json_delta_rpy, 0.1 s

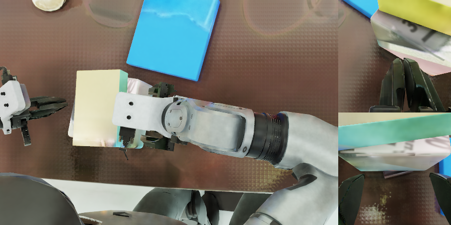R 199 39 91, 9 68 -73, 99 -13 1, 70. L 212 215 94, 29 -68 -67, -91 -40 2, 3. Camera 149 -198 721, 8 30 -95, 7 -95 -30

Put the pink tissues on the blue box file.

{"right": {"position": {"x": -0.7, "y": 4.2, "z": -4.1}, "grip": 0.85}, "left": {"position": {"x": -0.2, "y": -3.9, "z": -3.4}, "grip": 0.05}}
